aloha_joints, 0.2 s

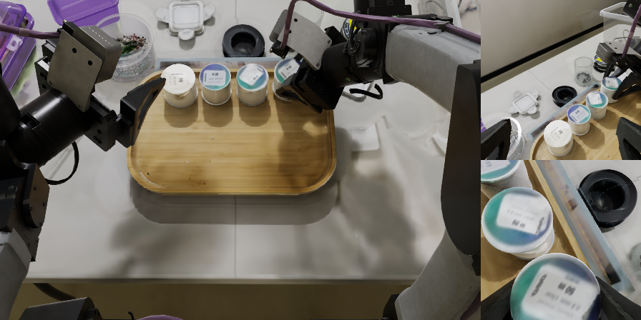R joints 5 106 63 -23 -34 -53, 387 -73 69, 28 58 -77, 91 -42 1, 48. L joints 10 53 29 2 44 21, 305 131 228, 77 -58 -27, -62 -78 -9, 75. Camera -2 2 704, 37 0 -93, 0 -100 0
[0.167, 0.924, 0.501, 0.036, 0.774, 0.372, 0.84, 0.087, 1.853, 1.093, -0.410, -0.589, -0.927, 0.53]

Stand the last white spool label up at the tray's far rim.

[0.167, 0.924, 0.501, 0.036, 0.774, 0.372, 0.84, 0.092, 1.853, 1.076, -0.400, -0.583, -0.926, 0.39]
